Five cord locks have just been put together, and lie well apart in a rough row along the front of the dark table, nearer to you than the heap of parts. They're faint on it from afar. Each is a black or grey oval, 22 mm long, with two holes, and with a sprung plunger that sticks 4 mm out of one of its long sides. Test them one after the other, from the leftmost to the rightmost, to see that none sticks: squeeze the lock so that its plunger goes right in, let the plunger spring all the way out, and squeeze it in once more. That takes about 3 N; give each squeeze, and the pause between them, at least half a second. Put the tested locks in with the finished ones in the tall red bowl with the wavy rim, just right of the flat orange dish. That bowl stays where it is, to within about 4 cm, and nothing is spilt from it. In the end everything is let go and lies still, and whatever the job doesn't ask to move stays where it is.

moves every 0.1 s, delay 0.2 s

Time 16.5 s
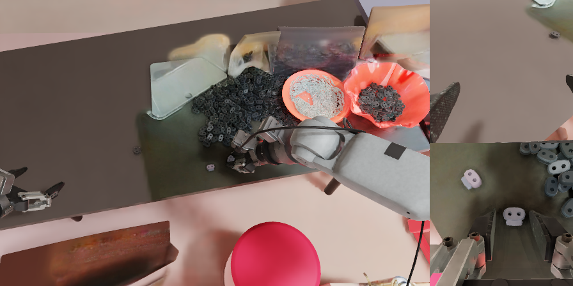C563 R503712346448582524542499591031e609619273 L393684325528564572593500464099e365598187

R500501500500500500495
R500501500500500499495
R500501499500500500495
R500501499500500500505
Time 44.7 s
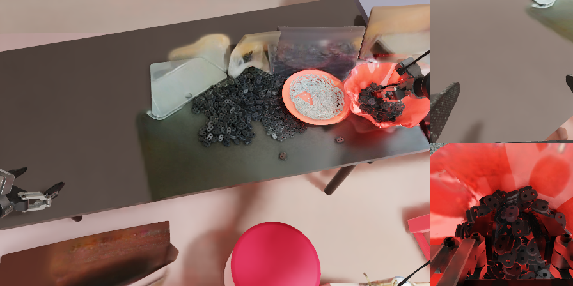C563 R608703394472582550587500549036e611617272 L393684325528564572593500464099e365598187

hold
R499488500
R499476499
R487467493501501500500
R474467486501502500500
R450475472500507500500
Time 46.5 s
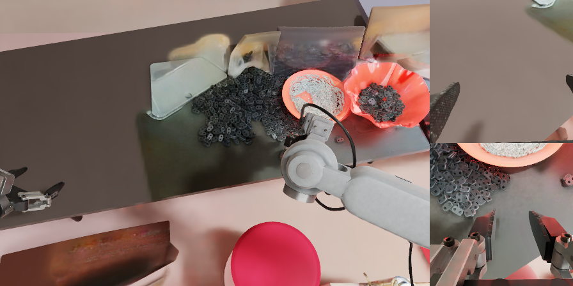C563 R545698349522581554592500462036e611628265 L393684325528564572593500464099e365598187

R477522483
R492513492e493500506
R496506496e497495506
hold
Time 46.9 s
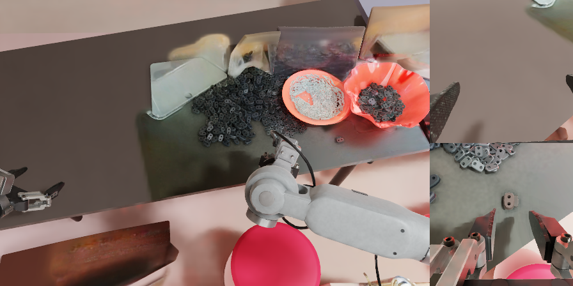C563 R536706342523582553591500460036e604634268 L393684325528564572593500464099e365598187

hold
R499501499
hold
R501503506
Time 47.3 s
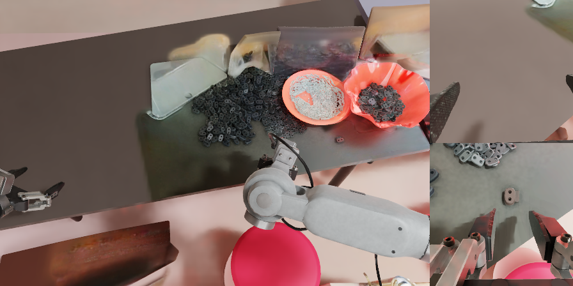C563 R536706342523582553592500460036e604633270 L393684325528564572593500464099e365598187

R503506511
R505506513500501500500
R504504510e497491508
R502504507e497489509
R502503506
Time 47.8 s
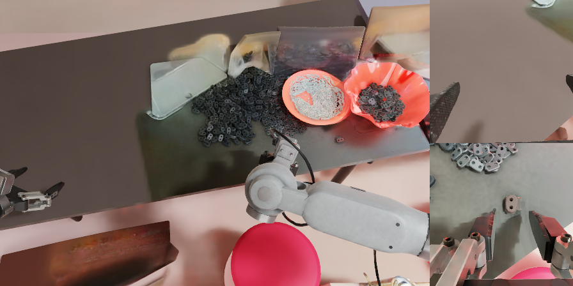C563 R537709345523582552591500459036e603632270 L393684325528564572593500464099e365598187

R502506504
R501506504
R502507504e497494506
R501505502e497491508
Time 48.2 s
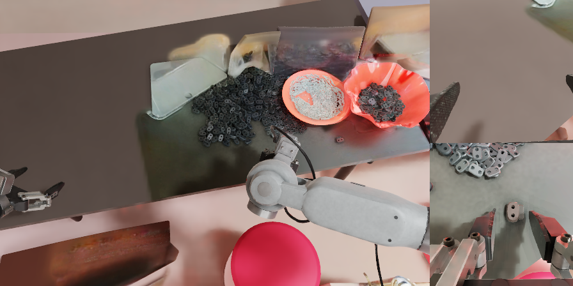C563 R538710348523582553591501459036e603630272 L393684325528564572593500464099e365598187

R501501502500500499472
R500500501500500499472
R499500500500500500481
hold
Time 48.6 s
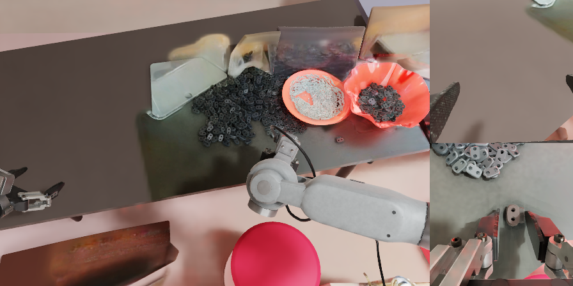C563 R538712349523582552591500459021e603628274 L393684325528564572593500464099e365598187

hold
hold
R500500500500500500504
hold
hold
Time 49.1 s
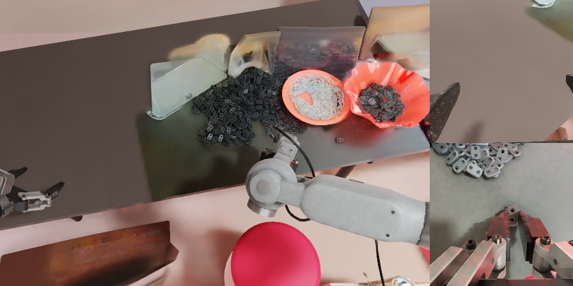C563 R538712349523582552591500459013e602628274 L393684325528564572593500464099e365598187

hold
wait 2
R500500500500500500514
R500500500500500500512
R500500500500500500509
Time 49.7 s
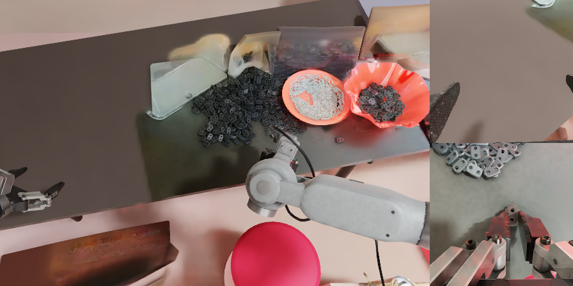C563 R538712349523582552591500459015e602628274 L393684325528564572593500464099e365598187

hold
hold
hold
hold
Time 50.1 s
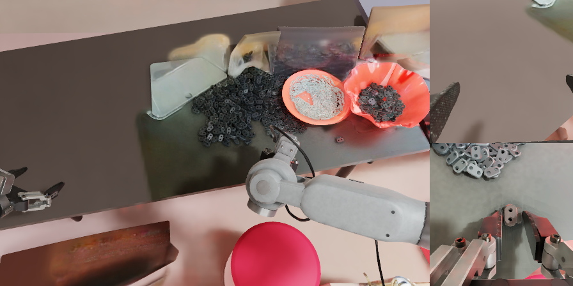C563 R538712349523582552591500459025e602628274 L393684325528564572593500464099e365598187

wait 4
R500500500500500500484
R500500500500500500484
R500500500500500500489
hold
hold
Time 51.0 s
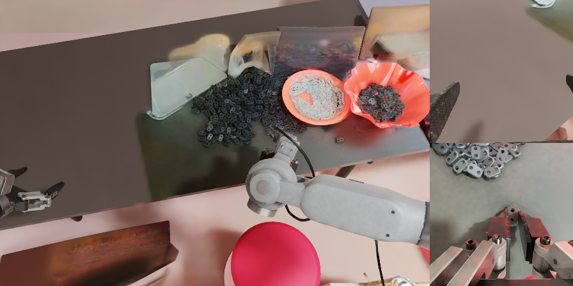C563 R538712349523582552591500459013e602627274 L393684325528564572593500464099e365598187

hold
R500500500500500500505
hold
R501489500
R502478500
R515468504
R527465506
R546467511e534469483
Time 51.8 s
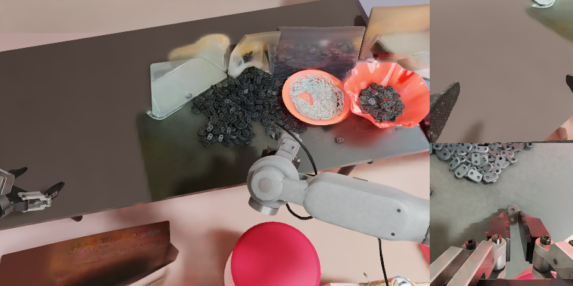C563 R539707348523582552591500459013e605625273 L393684325528564572593500464099e365598187

R554469515501499500500e537468476
R564474519
R564479521501499500500
R563484527501499500500
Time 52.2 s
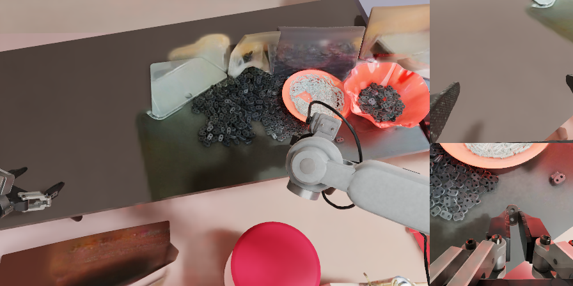C563 R558695352523582552592500460013e617615266 L393684325528564572593500464099e365598187

R565487531500500499500
R562490536500500499500
R563492540e506500491
R561496544501500500500e500504499
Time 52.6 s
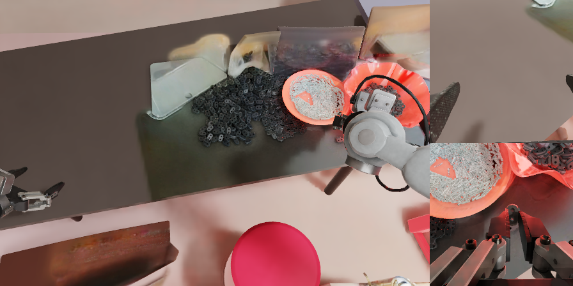C563 R581690363521582553593500463013e626608257 L393684325528564572593500464099e365598187

R559502545
R555509546
R549512548
R538521537
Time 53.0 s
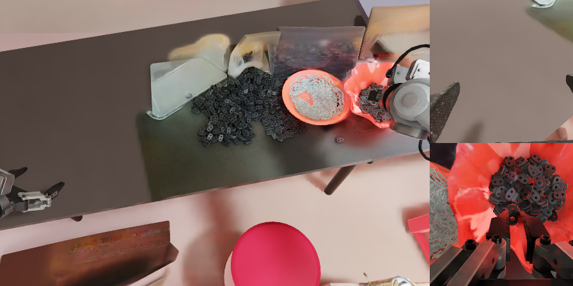C563 R602689380519582554594501465013e625608257 L393684325528564572593500464099e365598187

R531526527
R517529512
R509527502
R504516499
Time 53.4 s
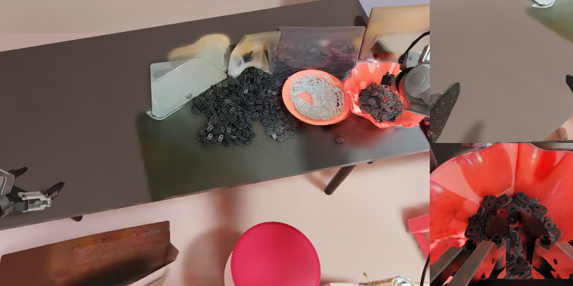C563 R615698395520582554593501464013e618611266 L393684325528564572593500464099e365598187

R501506500
hold
hold
hold
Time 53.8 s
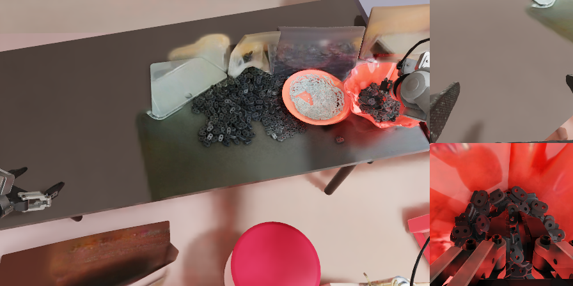C563 R616703394520582553593500464013e617613267 L393684325528564572593500464099e365598187

hold
R499500501500499499523
R500500500500499499523
R500500500500500500517
R500500500500500500505
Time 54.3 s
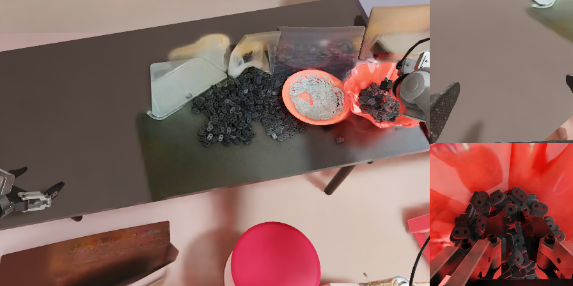C563 R616703395521582553593500464025e617613267 L393684325528564572593500464099e365598187

hold
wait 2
R500489500
R499479500
R492469494500503501500
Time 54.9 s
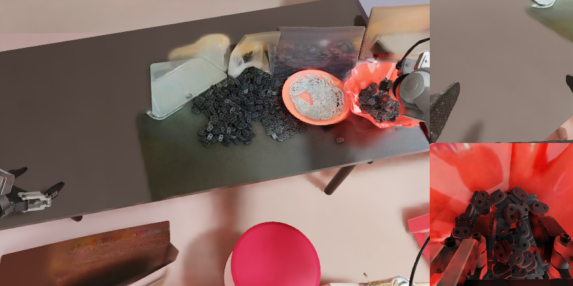C563 R616702395521582553593500464035e617613267 L393684325528564572593500464099e365598187

R484465488500505501500
R467470478501513500500
R456476470501521500500
R443490464500523502500
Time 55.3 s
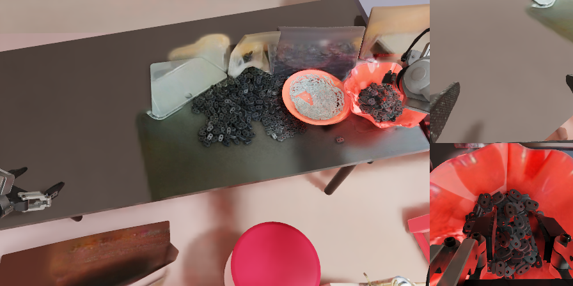C563 R614691391526582551590499456035e619610266 L393684325528564572593500464099e365598187

R445498465500525501500
R450507464499527501500
R451513465500527501500
R455522465500526501500
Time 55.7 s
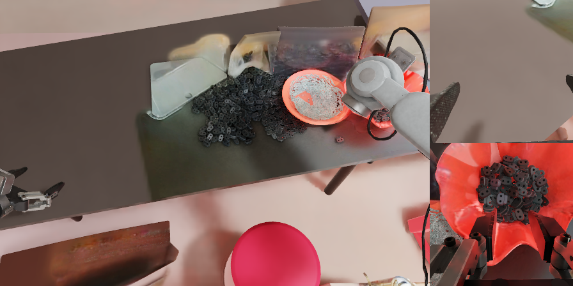C563 R596686377543581538567500425035e613612271 L393684325528564572593500464099e365598187

R458528466499525500500
R475526477500518496500e460473532
R483529484500511496500e469500518
R491530487499505499500
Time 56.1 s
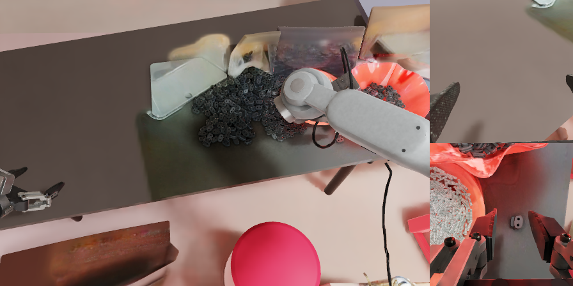C563 R577696362552583520535501406035e599606284 L393684325528564572593500464099e365598187

R494526491
R499514496
R499506498
hold
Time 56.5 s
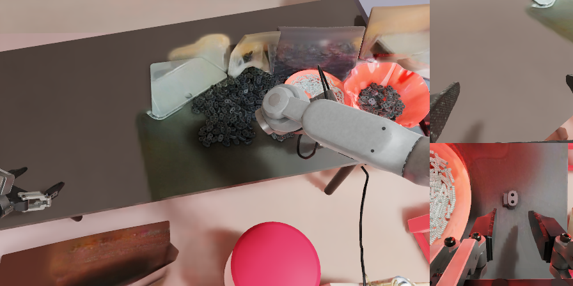C563 R573706358554582516528500404035e592608288 L393684325528564572593500464099e365598187

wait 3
R506504502
R511506503
R513507502
R511505502
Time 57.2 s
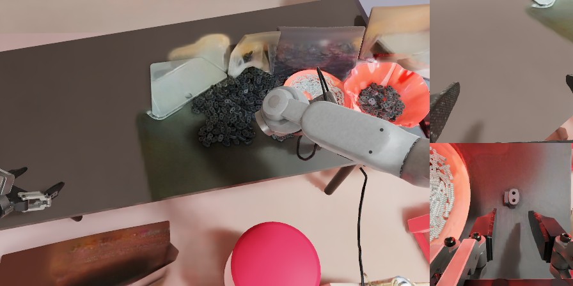C563 R574707359554582517529500404035e591609288 L393684325528564572593500464099e365598187

R508505501
R507506501
R506507500
R506507500
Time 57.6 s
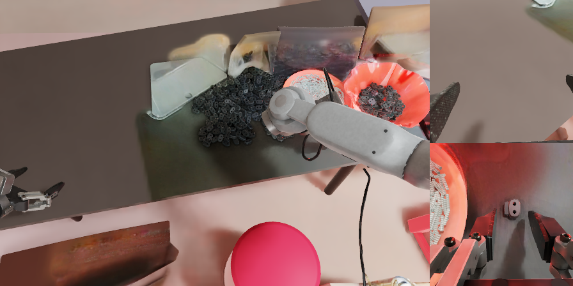C563 R577709360554582516529500404035e592610287 L393684325528564572593500464099e365598187

R505507500
R504504500
R503502499500500500473
R502501499500500500473
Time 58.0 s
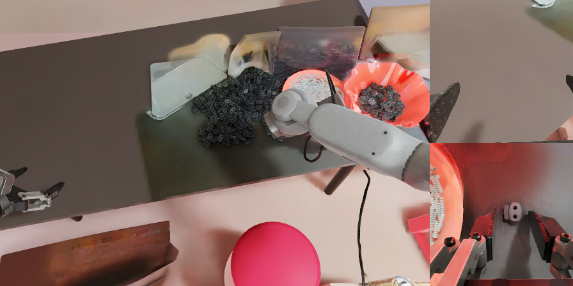C563 R579712361555582516529500404035e592611287 L393684325528564572593500464099e365598187

R501501499500500500481
hold
hold
hold
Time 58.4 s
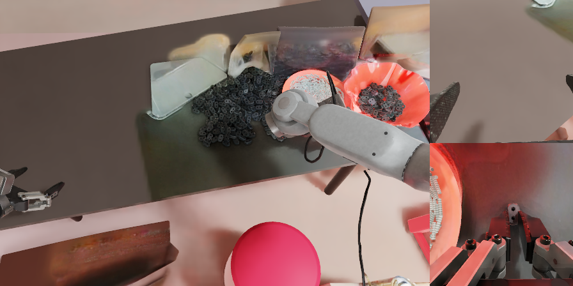C563 R579712360554582516529500404013e593611286 L393684325528564572593500464099e365598187

R501500499500500500505
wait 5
R500500500500500500514
R500500500500500500512
R500500500500500500509
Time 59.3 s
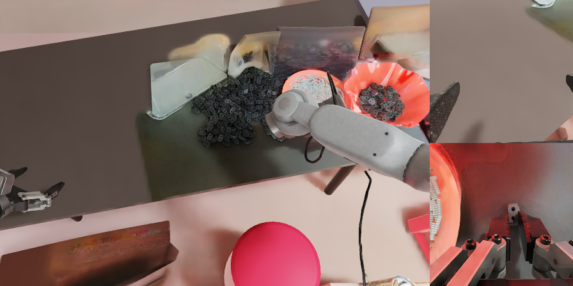C563 R579712360555582517529500404016e593611286 L393684325528564572593500464099e365598187

hold
hold
hold
hold
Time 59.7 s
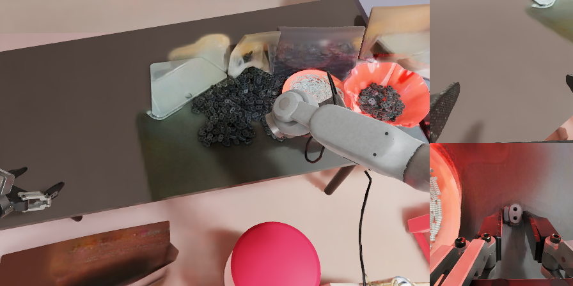C563 R579712360555582517529500404025e593611286 L393684325528564572593500464099e365598187

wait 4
R500500500500500500484
R500500500500500500484
R500500499500500499489
hold
hold
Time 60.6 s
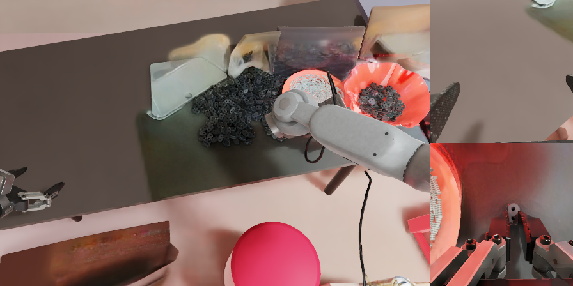C563 R579712360555582517529500404013e593611286 L393684325528564572593500464099e365598187

hold
R499500501500500500504
hold
R500488500
R501476500
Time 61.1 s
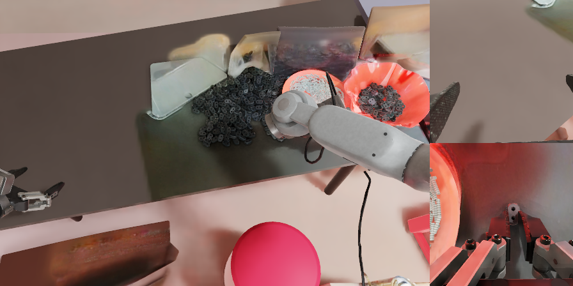C563 R579712360555582517529500404013e593611286 L393684325528564572593500464099e365598187

R507457507500498500500
R513447512500496500500
R526450522501494501500
R536458528501492501500
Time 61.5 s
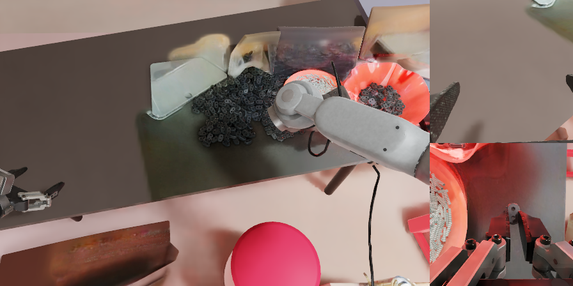C563 R581701361555582516531499405013e596606286 L393684325528564572593500464099e365598187

R551475534501493500500
R557487540502493500500
R560504539501494500500
R561514538500495500500
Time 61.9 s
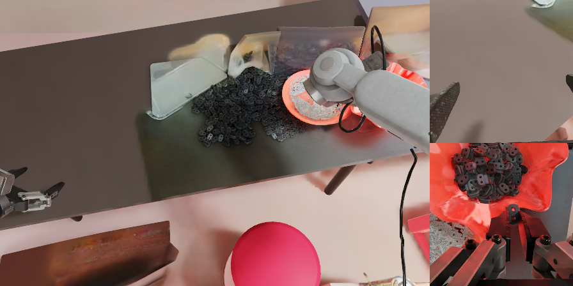C563 R595688373552582524543499409013e603599282 L393684325528564572593500464099e365598187

R549525528
R539529520
R520530510e489525503
R511526502e493523500
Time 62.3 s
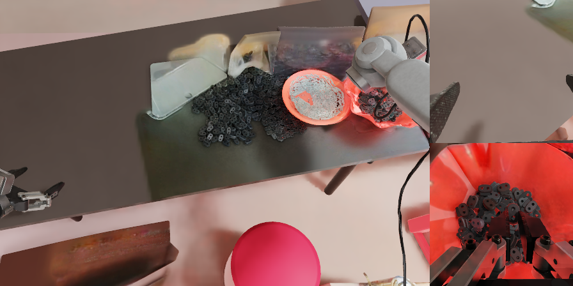C563 R615694387550582528549500413013e603602282 L393684325528564572593500464099e365598187

R502516499
R500505501
R501498502
R501498502
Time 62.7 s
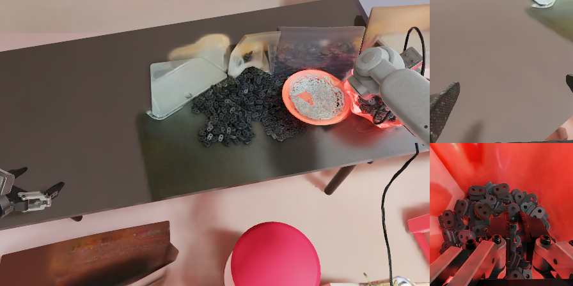C563 R619703388550582527548499412013e600609283 L393684325528564572593500464099e365598187

R500499501
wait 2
R500499501501499500523
R500499501501499500523
R502500500500500500518
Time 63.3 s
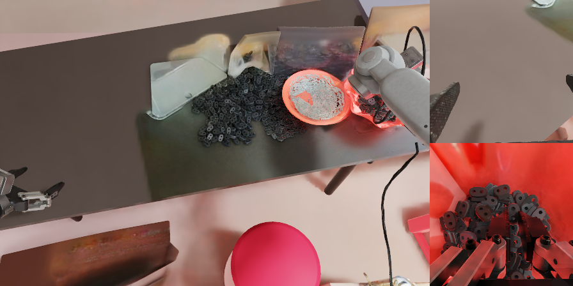C563 R619703388550582527548500412016e600609283 L393684325528564572593500464099e365598187

R501500500500500500506
hold
hold
hold
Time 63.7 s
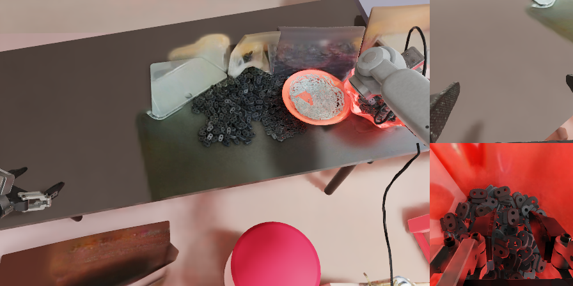C563 R619703388550582528548500412036e600609283 L393684325528564572593500464099e365598187

hold
R501489500
R501479500
R498464496500499500500
R494457492500497500500
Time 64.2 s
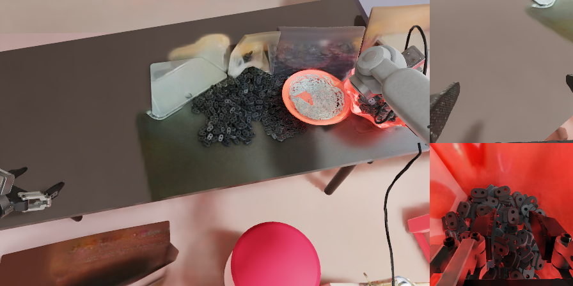C563 R619700388550582528548500413036e602607282 L393684325528564572593500464099e365598187

R487456481502489498500
R480460471503481497500
R474474457503475496514
R468482453504471496514e548494439
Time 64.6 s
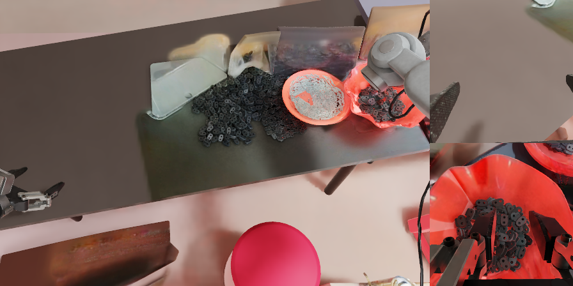C563 R618684383549580534556500417036e612600274 L393684325528564572593500464099e365598187

R465493447503469496537e543500433
R465498446504470497530
R467501449503475498540
R472504451502480499527
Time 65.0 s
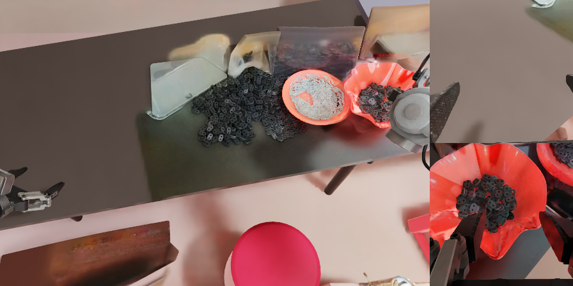C563 R609676365537574556583500445064e631596250 L393684325528564572593500464099e365598187

R478503465502486500519
R486504472500492500507
R491502486500496500500
R496502494
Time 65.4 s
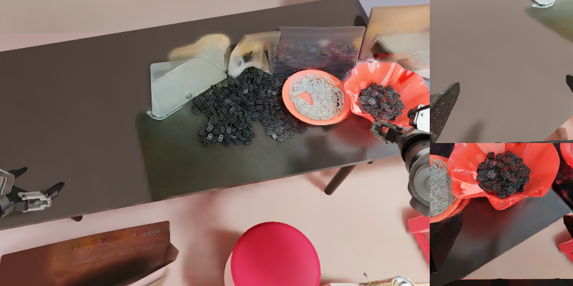C563 R600676348523571567595500468100e638594231 L393684325528564572593500464099e365598187

R499502499
hold
hold
hold
